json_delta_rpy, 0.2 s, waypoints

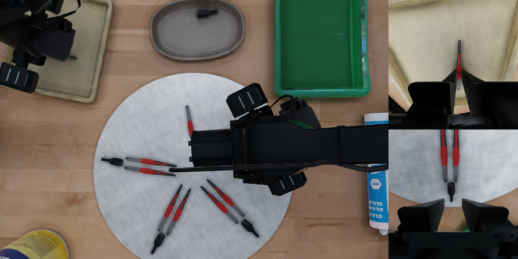R -4 -139 44, 9 -17 -98, 90 44 0, 30. L 171 284 16, -1 1 -100, -95 30 1, 8. Camera -2 -15 704, 2 1 -100, -1 -100 -1

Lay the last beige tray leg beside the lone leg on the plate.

{"right": {"position": {"x": 48.4, "y": -29.6, "z": 26.0}, "rotation": {"roll": 2.6, "pitch": 1.1, "yaw": 0.5}, "grip": 0.57}, "left": {"position": {"x": 0.1, "y": -0.3, "z": 6.0}, "rotation": {"roll": -0.1, "pitch": -0.1, "yaw": 0.0}, "grip": 0.00}}
